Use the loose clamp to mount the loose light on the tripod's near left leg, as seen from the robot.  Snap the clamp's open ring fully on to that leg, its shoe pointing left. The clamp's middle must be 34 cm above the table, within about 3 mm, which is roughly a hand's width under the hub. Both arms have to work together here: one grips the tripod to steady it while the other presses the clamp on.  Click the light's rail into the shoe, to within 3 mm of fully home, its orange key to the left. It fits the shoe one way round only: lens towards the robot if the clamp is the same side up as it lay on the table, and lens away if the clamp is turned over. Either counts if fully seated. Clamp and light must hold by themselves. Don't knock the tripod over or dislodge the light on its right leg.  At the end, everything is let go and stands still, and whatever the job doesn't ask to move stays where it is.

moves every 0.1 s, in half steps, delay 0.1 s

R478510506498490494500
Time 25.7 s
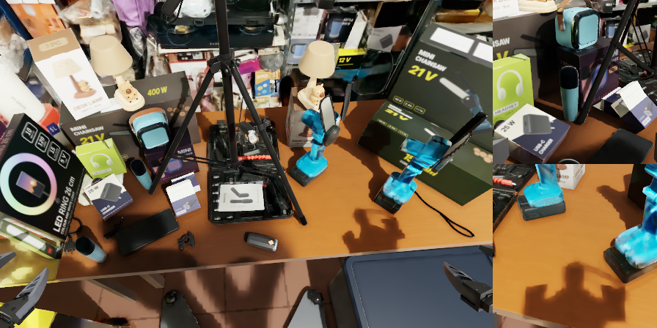C556 R604639289472558576594502534089e594606168 L395639288535529589593501463090e429652186

R457518511495482488500
R415532520490466479500
R392542528486456473500
R374548531484448469500
R372552532486446467500
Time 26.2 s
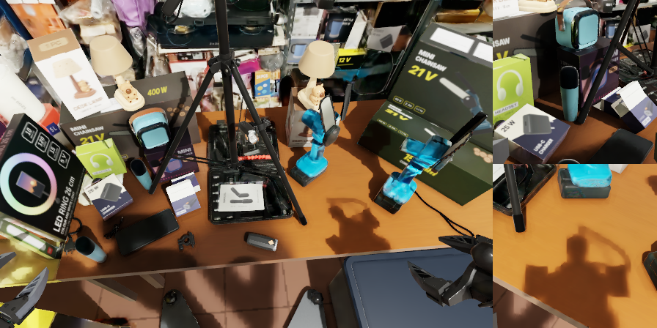C556 R588646294466570563582490556089e603602177 L395639288535529589593501463090e429652186

R366552530486446469500
R366552530484446469500
R366550530484444467500
R366550530484444467500
R372544530486452471460
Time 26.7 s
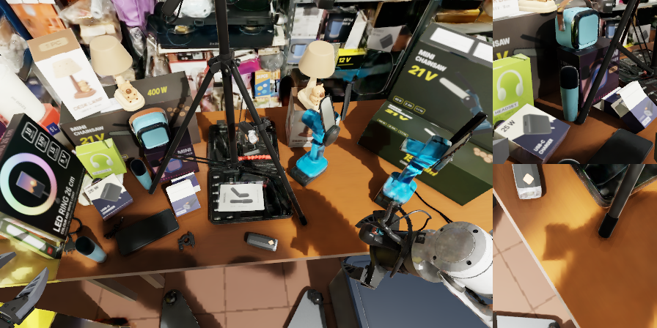C556 R556659302467587535543481588089e620596214 L395639288535529589593501463090e429652186

R374540527488456475460
R393530520491466483464
R413524516493476486483
R413522518495480486494
R401522519495480486500
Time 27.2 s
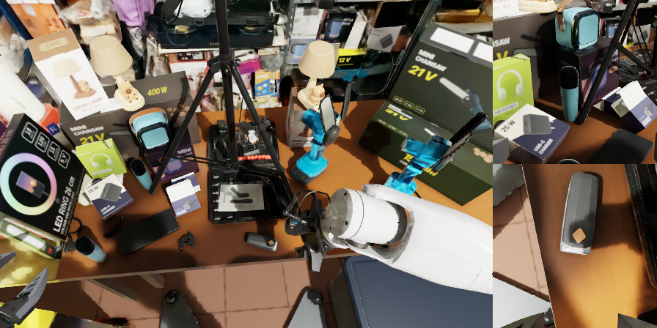C556 R529667308475595519512484598040e611594259 L395639288535529589593501463090e429652186

R387524522495476484500
R378526527493474482500
R368526528493474482500
R368526530495474484500
R366526528495474484500e314460556
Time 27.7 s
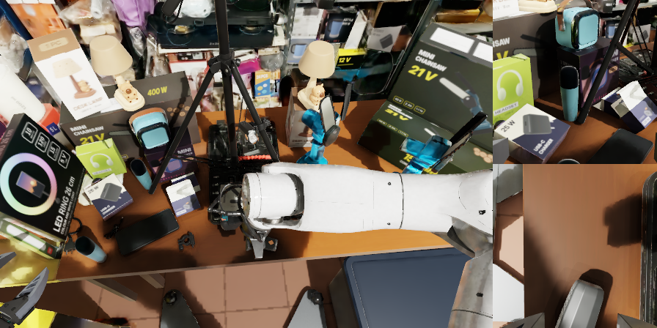C556 R499673315485599508489490599040e579586288 L395639288535529589593501463090e429652186

R368526528493476482500e302460531
R382522533497478482500
R394522530499480484500
R419518520499486488500
R439512515499490492500
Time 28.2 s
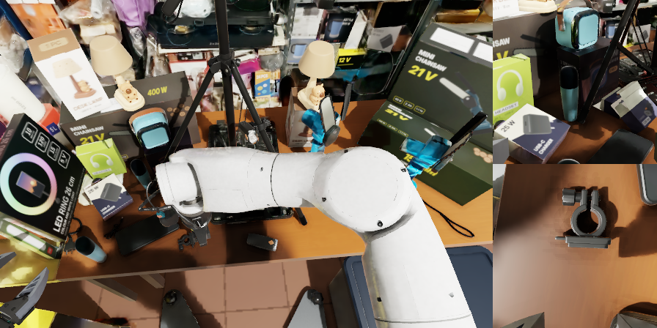C556 R469679320498600501469499595040e538582293 L395639288535529589593501463090e429652186

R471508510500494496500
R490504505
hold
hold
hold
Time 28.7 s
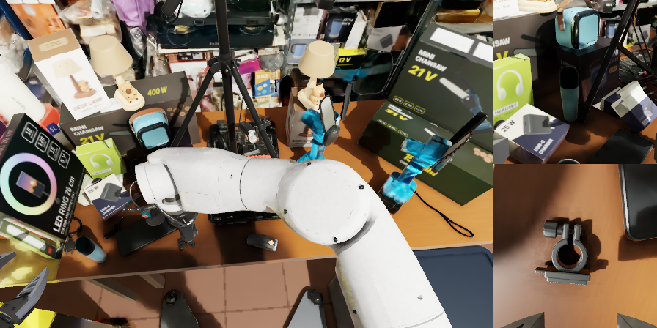C556 R463680322500600500465500594040e527585291 L395639288535529589593501463090e429652186

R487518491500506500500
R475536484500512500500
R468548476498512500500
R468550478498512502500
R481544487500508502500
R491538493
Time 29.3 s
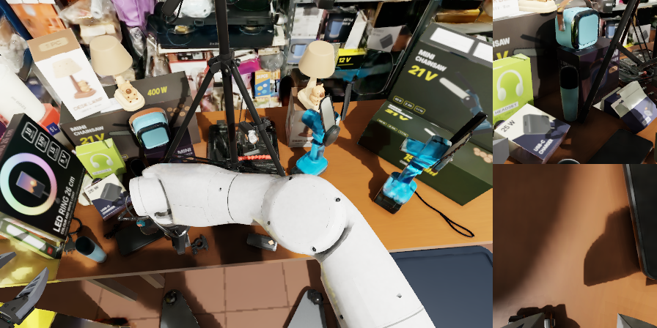C556 R458690319500600500474500597040e523592290 L395639288535529589593501463090e429652186

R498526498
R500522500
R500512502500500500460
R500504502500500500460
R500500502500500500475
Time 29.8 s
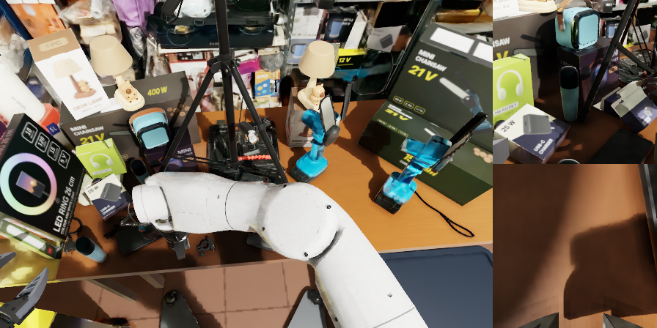C556 R457696318500600500475500597015e522597290 L395639288535529589593501463090e429652186

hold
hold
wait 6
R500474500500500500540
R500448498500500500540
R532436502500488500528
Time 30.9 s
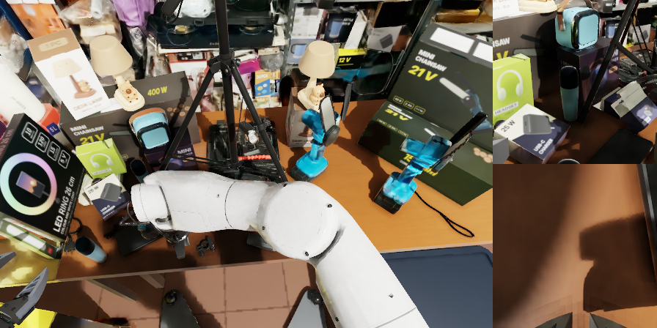C556 R458693318500600500475500597020e523594290 L395639288535529589593501463090e429652186

R566440501500474500509
R583456504500472500500
R578472500500472500500
R566484499500478500500
R550486500500486500500
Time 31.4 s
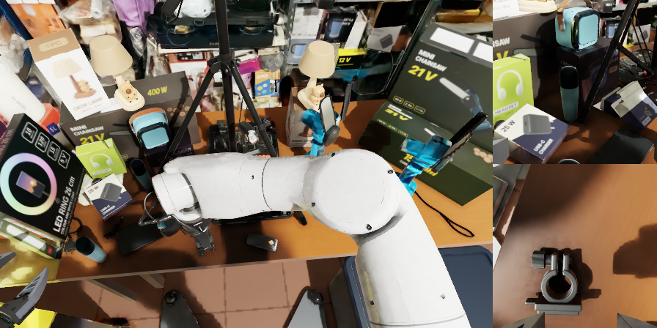C556 R473682318500600500454500589039e536581293 L395639288535529589593501463090e429652186

R526492500500492500500
R510498501
hold
hold
hold
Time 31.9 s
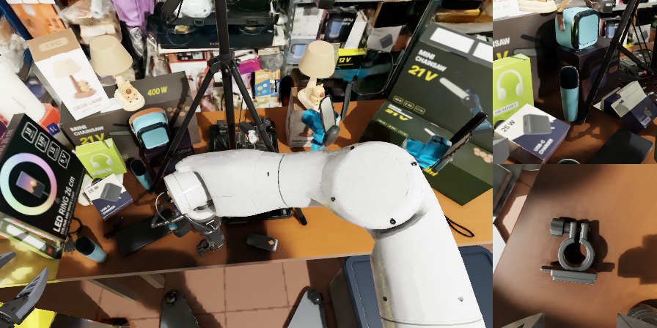C556 R477681318500600500449499586039e541579293 L395639288535529589593501463090e429652186

R489516491500508500500
R475534482500514500500
R464548475498514500500
R466550478498512500500
R479544488500508500500
R489538493
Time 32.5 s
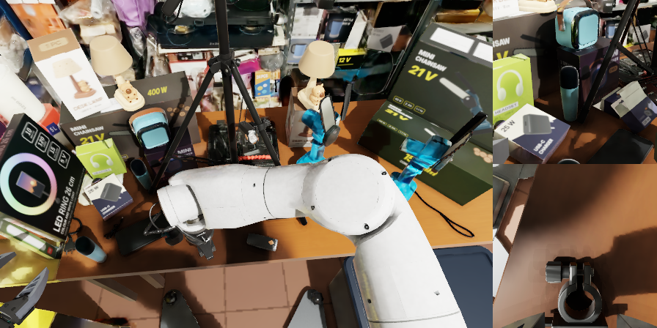C556 R472690315500600500459500591039e536586294 L395639288535529589593501463090e429652186

R496528498
R498522500
R498512502500500500460
R498504500500500500460
R498500500500500502474
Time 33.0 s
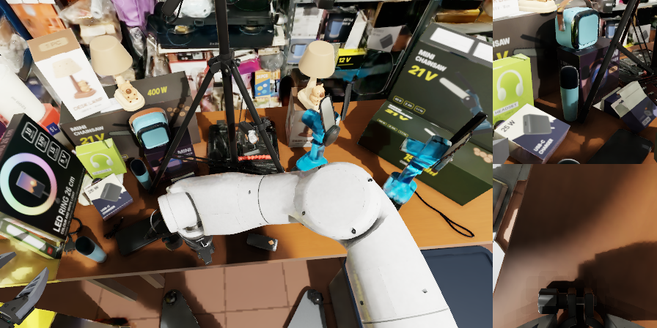C556 R472696314500600500460500591027e535590294 L395639288535529589593501463090e429652186

R498500500500500500474
R498500500500500500474e494492498
hold
hold
hold
hold
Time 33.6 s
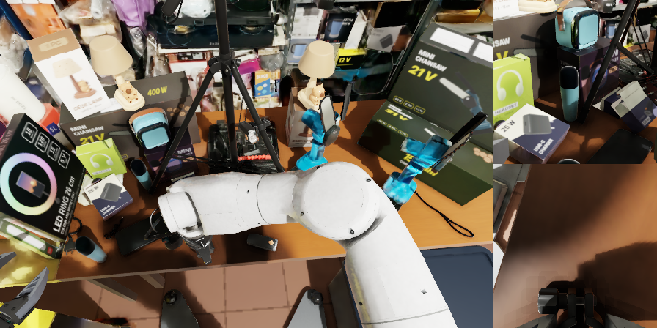C556 R471696314500600500460500591027e535589294 L395639288535529589593501463090e429651186

R500476500502494502490 L510490505505508508500
R500452500506488504490 L521482509509518515500
R500424504513472507490 L540466519516532527500e451476492
R500408504519460509490 L550454526523542534500e433466493
R504404504523450512490 L558454526523548540500
R504408502525444514490 L562450527523552544500
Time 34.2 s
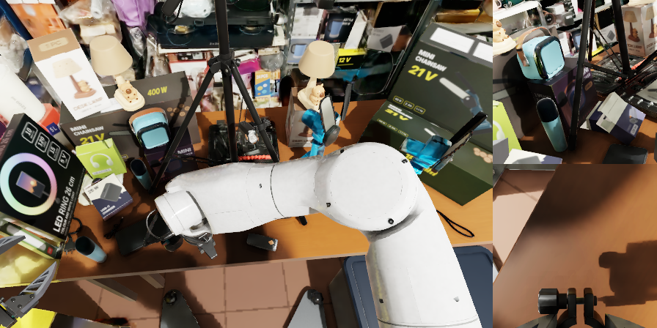C556 R471680315494599510439488578027e541576292 L404631292551526582578527443090e419647187

R508414499527442512490 L562444529527552546500e404454531
R506416500527440514490 L562442531527552546500e400440531
R506416500527440514490 L564452527523554546500
R510418503529440512490 L564448529525554546500
R510420501527440512490 L568448531527552546460e410414563
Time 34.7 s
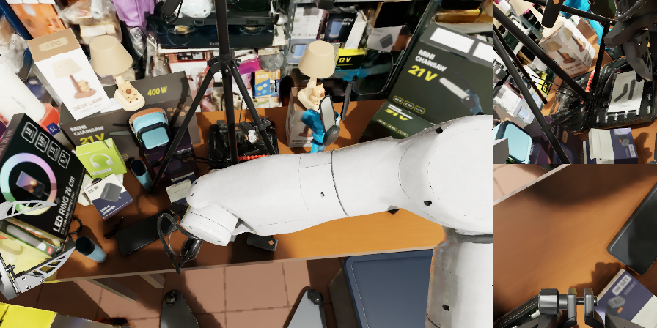C556 R471658315471592525411464528026e556558285 L420618299572535559527565429090e397636198

R510420501527442514490 L572452531527554546460e414392558
R510420503527442514490 L580470526523554546464
R510424503527442514490 L584474528525552546484
R510424505527442514490e580508470 L590474529527552546494
R510424503527444514490e574518474 L590476529528552548500e468350587
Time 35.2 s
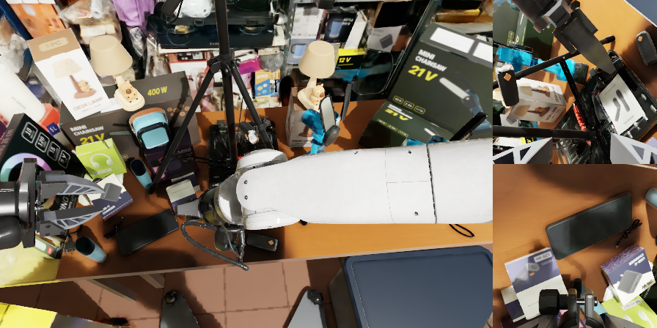C556 R473638315445580523418455465026e575551276 L440608307577553534466580451042e379611216

R506420504525444516490 L590480527526552548500
R506420506525444516490 L592486527524552548500
R505424510525448514490 L578490524521544543500
R505432508523452512490 L564490519517536535500
R503446508517464511490 L545492515512526525500
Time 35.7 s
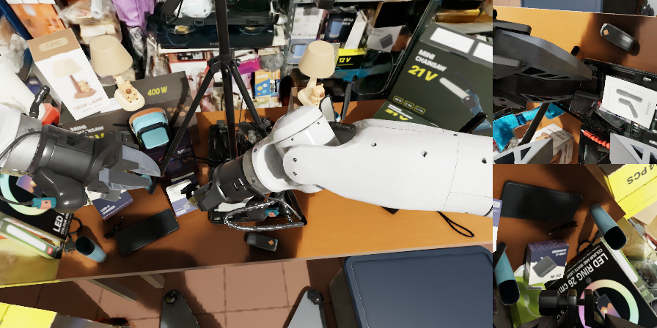C556 R474620315428569507455461420026e588556272 L461603313563575518425565493041e379577236

R503458508513474509490 L535494511509520517500
R502476504506486506490 L519498507505510510500
R500488504 L506500504
hold
hold
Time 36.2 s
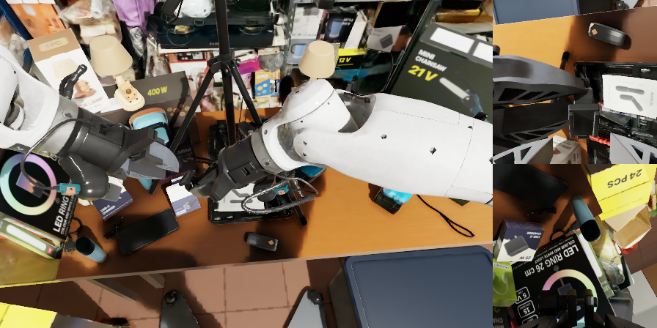C556 R474613316424565500471466411026e590558272 L467602315557581516418557505041e383567244

hold
L508516505
L519532509500496500500
L522536502
L520532501498498502500
L514524503
L512518501
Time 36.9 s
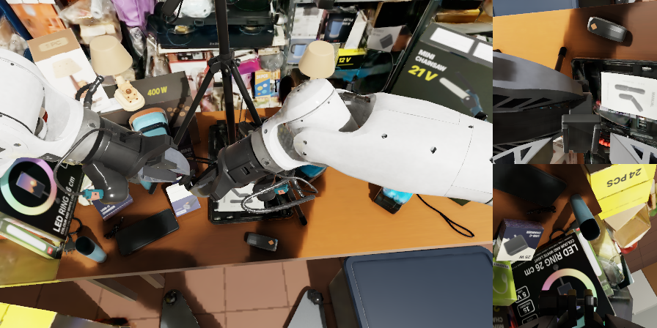C556 R474613316424565500471466411026e590558272 L471608317556581518418556503041e384568245

L506510500500500500460
L504506498500500500460
L502502498500500500474
L502502498500500500481
L500502498498500500481
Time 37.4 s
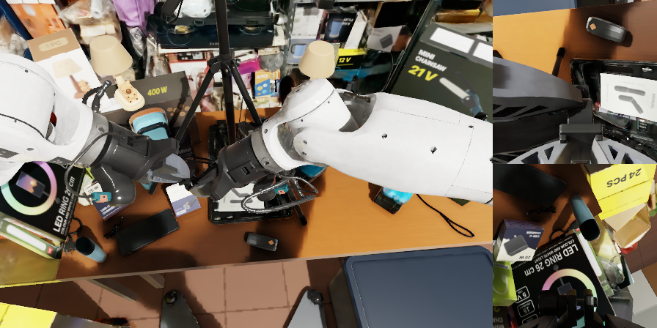C556 R474613316424565499471466411026e590558272 L472609317556581518417556503020e384567246

L500500498498500500481
hold
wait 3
R500500500500500500521
R500500500500500500521
R500500500500500500517
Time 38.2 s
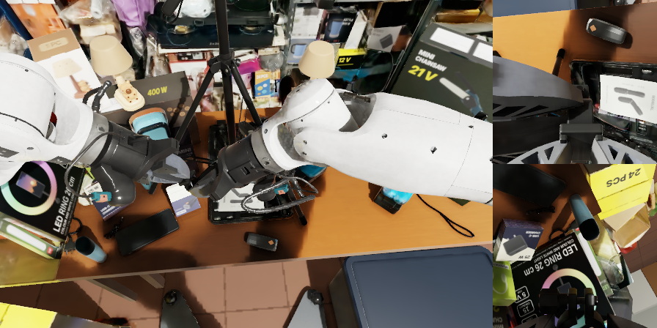C556 R474613316424565499471466411036e590558272 L472610317556581517417556502020e384567246

hold
hold
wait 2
R524482500498502500500
R546464501
R553460514477516512507
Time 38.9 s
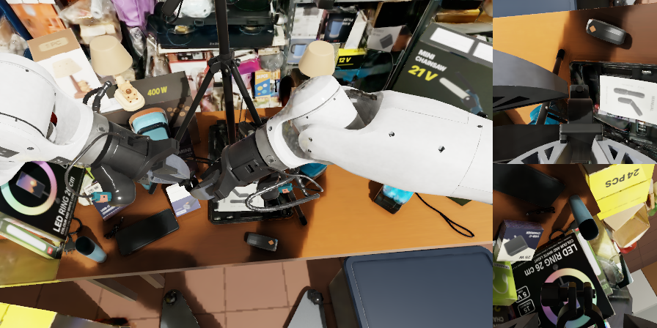C556 R477610316424565499471465411046e592559270 L472610317556581517417556502020e384567246

R554470524453530519507
R551486534442538524500
R543494535442540526500
R541500533440540525500 L493498517502496496490
R541498533440540525500 L486496533503492492490
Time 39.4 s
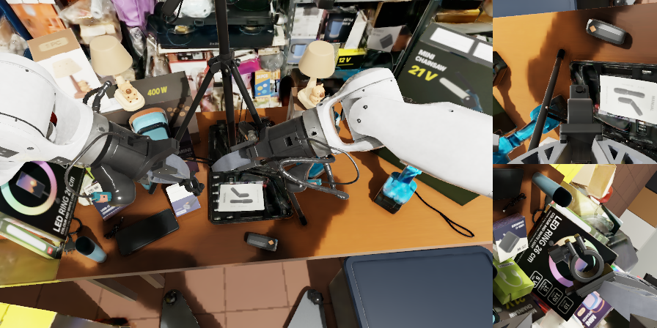C556 R488603321412547497461425446053e600563265 L472609318556581517417556502020e384568246

R541496533440540525500 L479494548503488486490
R540496531440538525500 L476494556503486484490
R538498529440538527500 L469492568503482482490
R538498531440540527500 L467492575503480482490
R536500529440538525500 L466492581505480480490
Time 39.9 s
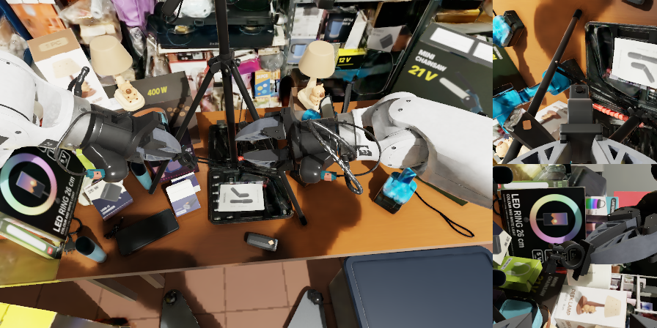C556 R498600330404525511475404509053e605565260 L466607331563572528426567496020e383571247

R534498530440538525500 L466492583505480480490
R529502536440538525500 L468496585503480480490
R521504541442538524500 L474500586503482482490
R515506543440538525500 L478504588503484484490
R513504541440536527500e508512497 L482508588503484484490e515512541
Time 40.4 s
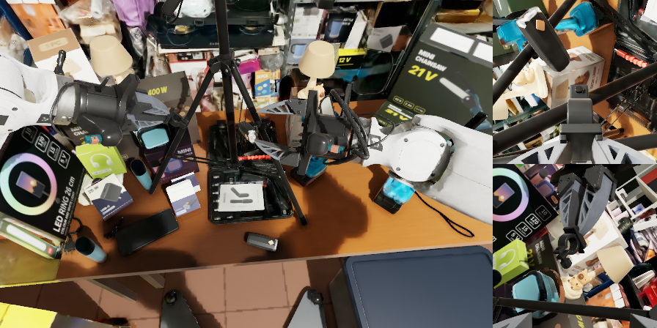C556 R505599341408515535511423563053e608566255 L459604353570559542440579488020e384573252

R513504541442536526500e506514500 L491512573501488488490e517512539
R511502541442538526500 L498516558499490492490
R511502541442536526500 L502512548500494494490
R509502541442536526500 L501510542502494496490
R490510555449532522500 L501510536500496496490
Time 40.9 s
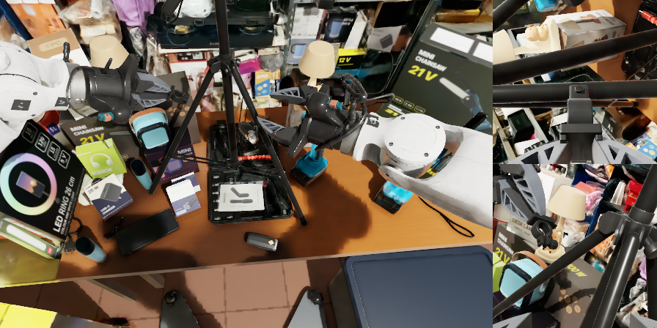C556 R510600353420519557552474581053e608567256 L458605369570551549449585485020e388574260

R469518566457526517500 L500508530500496496490
R452530562477514508500 L499506518
R442530552e449506566 L500506506
R451528540e458512553
R462520529
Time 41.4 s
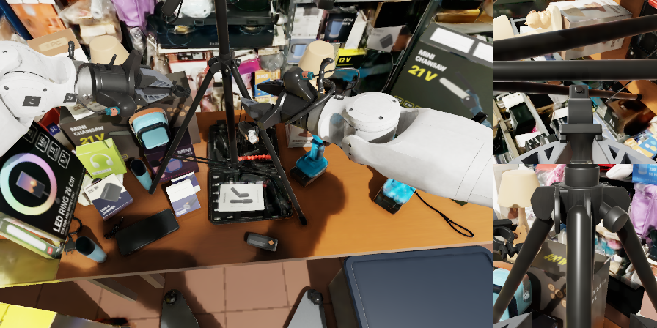C556 R501606367427526564566500575053e598565268 L458606374570550551451586484020e391574263

R481508515
R492506505
hold
hold
hold
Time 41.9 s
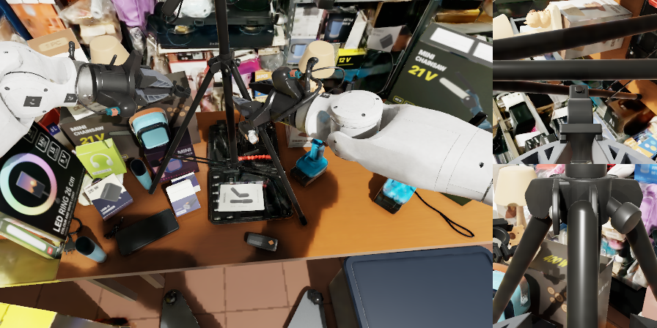C556 R497607370427526563566500575053e594565273 L458606374570550551451586484020e391574263

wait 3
R500500502500500500478
R500500502500500500478
R498500500500500500460
R498500500500500500467
R500500500500500500482
